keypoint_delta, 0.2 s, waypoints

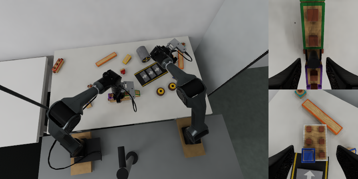R 204 805 535, 40 86 31, 61 0 -79, 81. L -107 823 297, 1 100 0, 13 0 -99, 49. Camera 908, -2 93 37, 100 2 0

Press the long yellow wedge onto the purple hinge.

R501501499497498507502501500 L496455515516501504504498511
